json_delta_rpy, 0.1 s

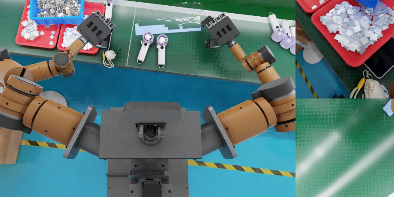R 557 -360 40, 21 3 -98, -98 5 -21, 81, tips -96 -69 153, -125 -151 153, -101 -171 151, -37 -90 43, -19 -109 35. L 495 240 116, 7 7 -99, 99 -8 7, 63, tips -95 71 152, -112 136 153, -88 155 151, -37 90 42, -19 109 35. Camera -154 20 1358, 23 -1 -97, 0 -100 1

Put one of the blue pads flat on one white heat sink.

{"right": {"position": {"x": 2.3, "y": -0.2, "z": -0.5}}, "left": {"grip": 0.41}}
